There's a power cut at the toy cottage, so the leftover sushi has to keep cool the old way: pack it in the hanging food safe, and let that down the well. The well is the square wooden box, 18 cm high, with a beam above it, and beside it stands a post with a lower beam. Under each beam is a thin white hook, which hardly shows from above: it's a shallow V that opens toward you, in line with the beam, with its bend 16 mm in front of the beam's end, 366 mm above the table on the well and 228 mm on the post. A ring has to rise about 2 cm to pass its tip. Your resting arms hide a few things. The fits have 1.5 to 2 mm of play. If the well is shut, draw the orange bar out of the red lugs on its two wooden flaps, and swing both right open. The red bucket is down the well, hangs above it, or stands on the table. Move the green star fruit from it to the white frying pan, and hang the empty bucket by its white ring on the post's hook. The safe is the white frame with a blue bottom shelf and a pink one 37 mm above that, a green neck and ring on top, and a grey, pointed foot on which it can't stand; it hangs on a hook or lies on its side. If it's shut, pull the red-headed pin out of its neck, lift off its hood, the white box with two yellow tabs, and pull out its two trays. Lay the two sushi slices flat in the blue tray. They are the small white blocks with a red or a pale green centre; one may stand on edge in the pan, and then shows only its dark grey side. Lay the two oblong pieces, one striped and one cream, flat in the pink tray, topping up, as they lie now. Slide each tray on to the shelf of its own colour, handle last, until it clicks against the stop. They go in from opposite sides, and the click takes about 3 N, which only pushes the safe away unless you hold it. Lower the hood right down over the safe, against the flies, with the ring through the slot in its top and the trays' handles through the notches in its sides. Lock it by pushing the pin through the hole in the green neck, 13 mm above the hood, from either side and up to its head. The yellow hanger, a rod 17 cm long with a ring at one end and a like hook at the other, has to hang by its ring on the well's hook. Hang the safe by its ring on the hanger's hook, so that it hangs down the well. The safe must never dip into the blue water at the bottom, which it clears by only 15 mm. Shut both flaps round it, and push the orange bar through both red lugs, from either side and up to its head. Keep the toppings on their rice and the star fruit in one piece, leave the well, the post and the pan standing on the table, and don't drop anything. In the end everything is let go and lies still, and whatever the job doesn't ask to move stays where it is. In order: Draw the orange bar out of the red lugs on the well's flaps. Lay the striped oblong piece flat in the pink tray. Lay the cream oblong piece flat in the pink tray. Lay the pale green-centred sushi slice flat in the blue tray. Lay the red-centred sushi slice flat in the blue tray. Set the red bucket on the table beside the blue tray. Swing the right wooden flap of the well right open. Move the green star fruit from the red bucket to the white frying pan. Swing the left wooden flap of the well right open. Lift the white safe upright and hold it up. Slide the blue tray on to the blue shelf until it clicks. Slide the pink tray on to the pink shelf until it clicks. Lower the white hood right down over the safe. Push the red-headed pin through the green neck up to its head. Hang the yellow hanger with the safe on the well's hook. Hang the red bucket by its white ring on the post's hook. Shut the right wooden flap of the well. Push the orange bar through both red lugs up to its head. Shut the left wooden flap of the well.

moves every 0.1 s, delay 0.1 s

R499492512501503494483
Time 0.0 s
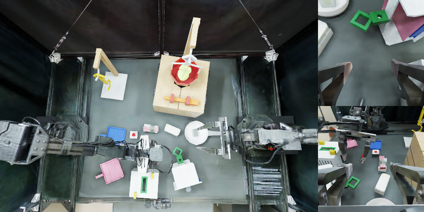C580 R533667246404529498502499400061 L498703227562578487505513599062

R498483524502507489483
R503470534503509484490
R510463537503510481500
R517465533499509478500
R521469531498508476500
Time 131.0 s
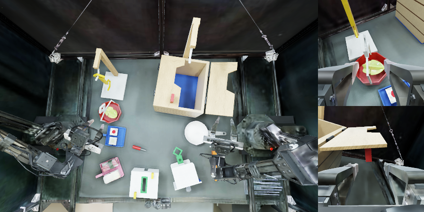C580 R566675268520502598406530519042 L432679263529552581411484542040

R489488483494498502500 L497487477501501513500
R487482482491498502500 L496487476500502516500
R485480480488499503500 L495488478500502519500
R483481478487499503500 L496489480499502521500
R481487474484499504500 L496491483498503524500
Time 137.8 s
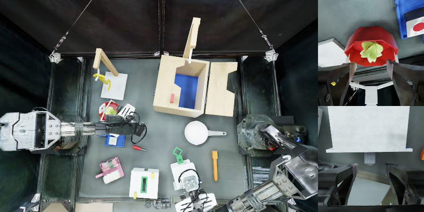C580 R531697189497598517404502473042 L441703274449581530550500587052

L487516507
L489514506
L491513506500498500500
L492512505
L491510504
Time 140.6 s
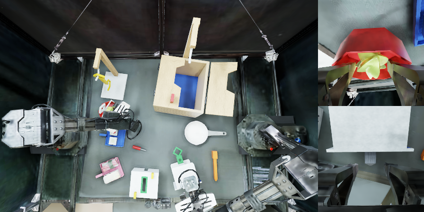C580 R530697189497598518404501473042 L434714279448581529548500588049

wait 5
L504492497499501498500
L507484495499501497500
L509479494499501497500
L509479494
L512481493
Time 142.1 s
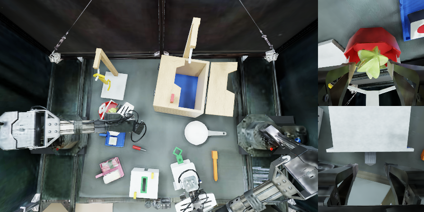C580 R530697189497598518404501473042 L441704275449582528548500588049

L523484490500505500500
L523483492500508500500
L523482495500512500500
L523482497500514500500
L525482496500516499500
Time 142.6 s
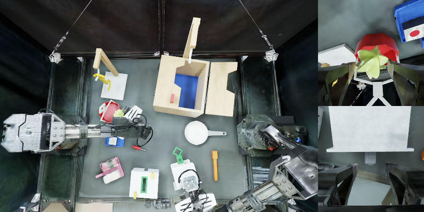C580 R530697189497598517404501473042 L451698272451581532556501583049

L526481496500517499500
L528480495500519499500
L529479494501520499500
L532478491501521499500
L534477489501521499500
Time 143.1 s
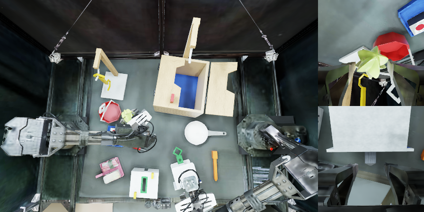C580 R530697189497598517404501473042 L463690271461581544576501565049

L537475486500523499500
L539473484500524498500
L543473480501526498500
L546473478500527498500
L547476477500529498500
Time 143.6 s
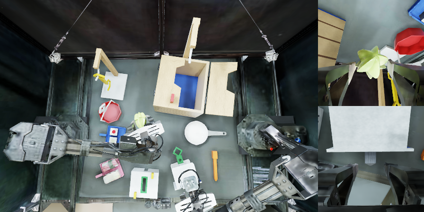C580 R530697189497598517404501473042 L477682266477581554593501538049

L548478477500529497500
L550485479501530497500
L551489482501530497500
L552496489501529497500
L552501494500528497500
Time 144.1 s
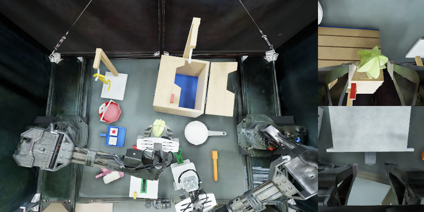C580 R530697189497598517404501473042 L500676258505581558599502489049

L551508497500529497500
L551512498500529497500
L550516501499528497500
L549520501499528497500
L547521499499529496500
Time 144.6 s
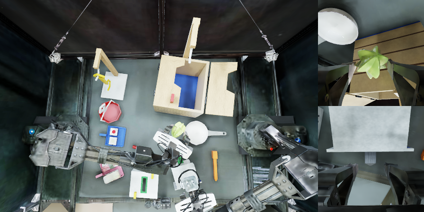C580 R530697189497598517404501473042 L521685256530581550584502446049

L546521497499529496500
L541520495499528497500
L539520494499528497500
L533519491499526497500
L528521490499525498500
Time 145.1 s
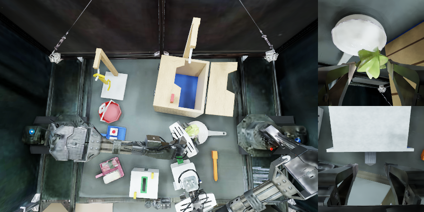C580 R530697189497598517404501473042 L538699254548582531552502414049

L519509492499515497500
L511498496499506497500
L507489498499501496500
L505488499499500497500
L505487500499500497500
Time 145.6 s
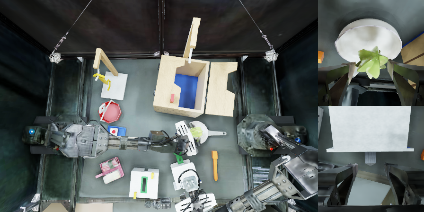C580 R530697189497598517404501473042 L542706253552582522537502407049

L504488499
L504487500
L504488500
L505487500
L504488500
L504488500
L504488501
L504488500
L505491500500500497500
L505495501500500496500
L504501501500500496500
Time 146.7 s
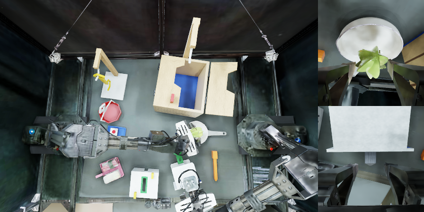C580 R530697189497598517404501473042 L543705252553582522536501407049

L502509501
L499515501
L498515501
L498509501
L499508502
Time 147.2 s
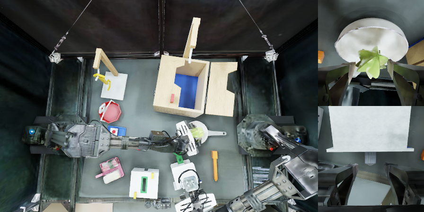C580 R530697189497598517404501473042 L544708252556580522536500407049

L499508501
L499508501
L498505501
L498503502
L498504501
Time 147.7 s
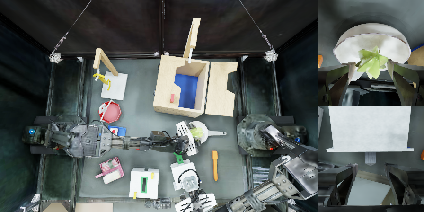C580 R530697189497598517404501473042 L545711252556580522536500407049

L497507501500500502500
L496510501
L497507501
L498504501
L498501501
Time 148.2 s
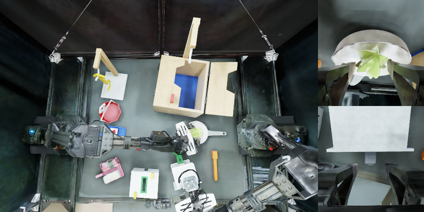C580 R530697189497598517404501473042 L544714252555581522536500407049

L498502500
L498501500
L498502501
L498501501
L498501501
L498502501
L498501501
L497502501
L498501501
L498502501
L497502501
L498501501
L497502502
L498501501
L498501501500500501514
L498500501500500500510
L498501501500500501506
L498501501
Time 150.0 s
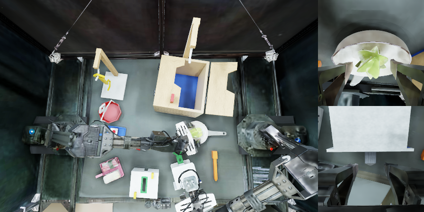C580 R530697189497598517404501473042 L544714252555581522536501407059

L498501501
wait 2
L498499501
L494493498
L490487496
L486477495
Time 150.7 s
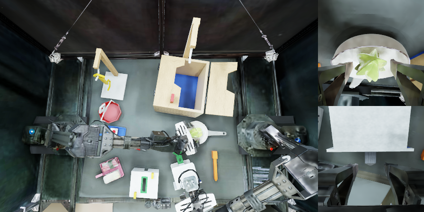C580 R530697189497598517404501473042 L542715252553582522536501407059

L484470495501498499500
L482470492
L481471490502499500500
L475471493504497502500
L471470496505494503500
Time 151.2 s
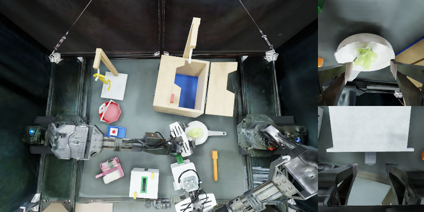C580 R530697189497598517404501473042 L536707252551582524539503408059

L466469498507493503500
L463469501508492504500
L458465504510490504500
L454462507511488503500
L449457510513487501500
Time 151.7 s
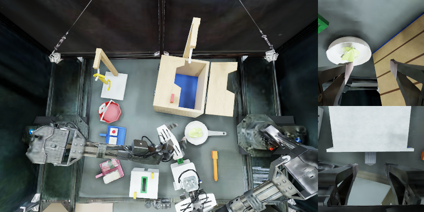C580 R530697189497598517404501473042 L520694254540582541552516416059

L446454513514486500500
L450454516517484497500
L454455518518482494500
L469463518520482492500
L481471517521482490500
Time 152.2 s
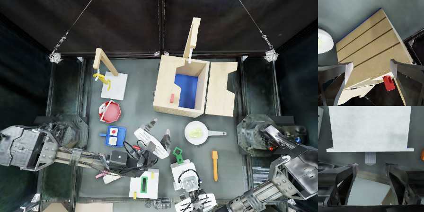C580 R530697189497598517404501473042 L501677260530571564571529435059

L495479515522484488500
L504485512522485486500
L513489508522486484500
L518492505522488483500
L521495500522491481500
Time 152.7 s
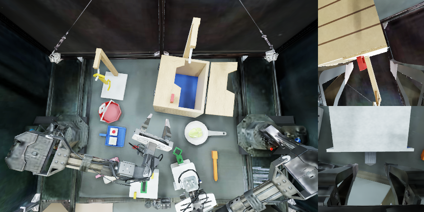C580 R530697189497598517404501473042 L499668268519539590592526470059

L521495496522493479500
L521496499521495479500
L519497505521496479500
L515495515514498486500
L510493524507500493500
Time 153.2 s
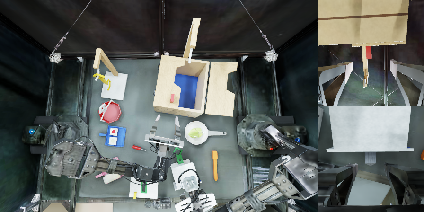C580 R530697189497598517404501473042 L508668270515505599599505484059

L505492520503500497500
L503495510
L501495501
L501495497
L501496498
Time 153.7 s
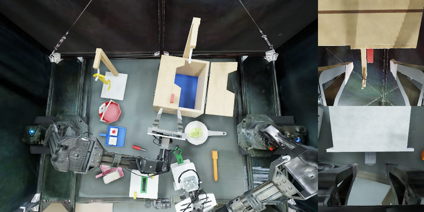C580 R530697189497598517404501473042 L509668277514502599599502486059

L501496497
L501495497
L501495497
L501496497
L501496497
L500495497
L501496497
L500498498
L500498498
L500498498
L500498498
L500498498
L500497498
L500498498
L500498498
L500498498
hold
L499498498
L502496508500501498495
L503496516500501498495
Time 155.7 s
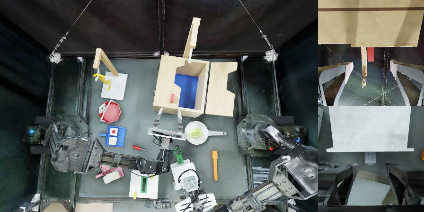C580 R530697189497598517404501473042 L510667277515500599599501485058

L502496517501500499493
L500496521500499499493
L501496519500499500493
L501496518500500500493
L500495516500500499494
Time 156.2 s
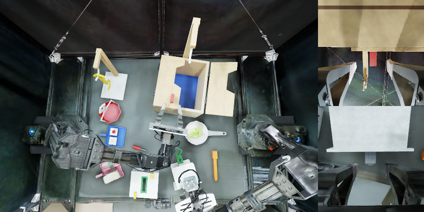C580 R530697189497598517404501473042 L511667282516500599599500484047

L500496514
L499496513
L500495512
L499495512
L498495510
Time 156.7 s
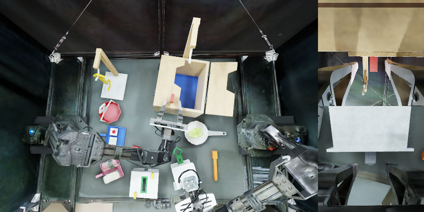C580 R530697189497598517404501473042 L512667286517500599599500483043

L498495507
L497496506500499500500
L498498506
L498499505
L498498504
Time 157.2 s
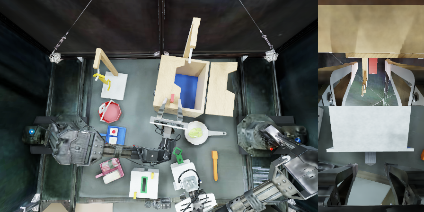C580 R530697189497598517404501473042 L512667287517500599599500483043

L499499503
L498498504
L498498504
L499498503
L498498504
L499497503
L499498504
L499498503
L499497503
L499498503
L498497503
L499498502
L499498502
L499498503
L499498502
L499497502
L499498502
L499498502
L499498502
L499498502
L499498502500499500494
L499498502500499500494
L499498502500499500487
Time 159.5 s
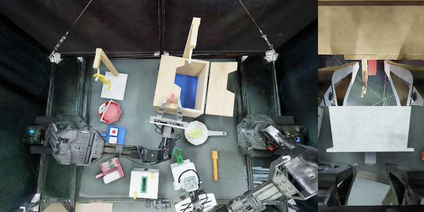C580 R530697189497598517404501473042 L512667288516500599599501484040

L499498502500499500487
L499498502500499500487
L499498502500499500487
L499498502500499500487
L499497502500499500490
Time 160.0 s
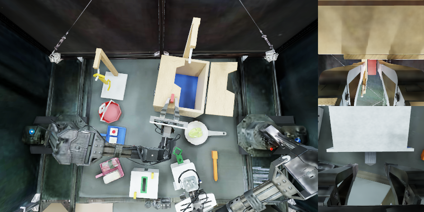C580 R530697189497598517404501473042 L512667288516500599599501484016

L500498502500500500492
L501498501500500500493
L500498502500500500495
L500498502500500500495
L501498501500500500504
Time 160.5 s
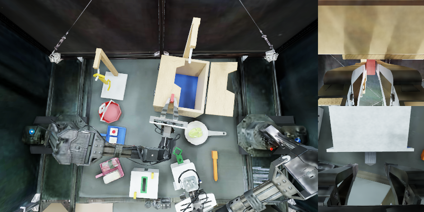C580 R530697189497598517404501473042 L511667288516500599599501484012

L501497502
L500498502
L500498501
L501498501
L501498502
L500498502
L500498502
L500498502
L501499502
L501498502
L500498502
L500498502
L500498502
L501499502
L498494502499500493500
L495489503497500485500
L492485503496500479500
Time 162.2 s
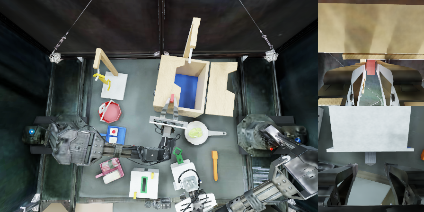C580 R530697189497598517404501473042 L511667288515500599599499485012

L491484503496500478500
L488483504496500475500
L485482504495500472500
L482482505494500468500
L479483506494500465500
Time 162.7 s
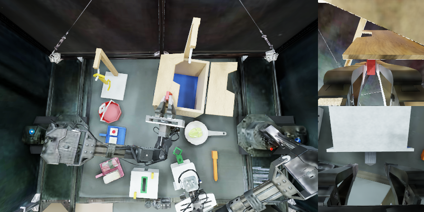C580 R530697189497598517404501473042 L506659288515500599589457486012

L475485507494500463500
L474488506494500462500
L473491506494500463500
L473495506494501463500
L472498507494501463500
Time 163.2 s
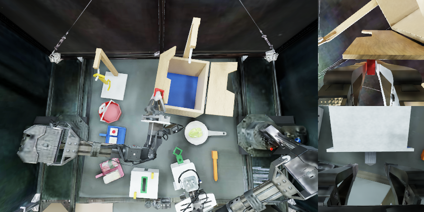C580 R530697189497598517404501473042 L495654290515500599550414492012

L472501507494500463500
L473505507494500463500
L474508506494500463500
L476512506494500463500
L477515506494500463500
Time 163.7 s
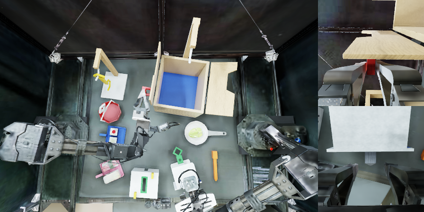C580 R530697189497598517404501473042 L483655292515500599493400501012

L479517506494500463500
L481519505494501463500
L484522505494500464500
L487524504495500464500
L491523503495500467500
